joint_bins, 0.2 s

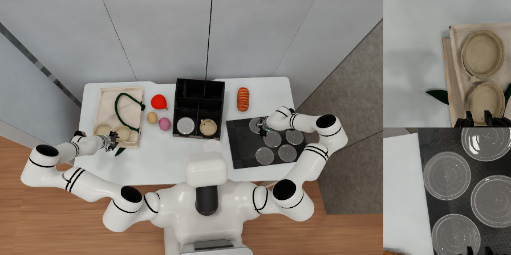R joints 60 65 3 80 84 -36 -39, 370 -320 63, 18 -1 -98, -98 6 -18, 22. L joints -44 -39 2 -95 -107 9 84, 332 404 120, 34 -7 -94, 92 -19 34, 23. Camera -40 37 1278, 34 0 -94, -4 -100 -1

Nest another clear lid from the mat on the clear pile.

128 129 127 128 128 129 129 92 128 128 128 128 128 128 128 93
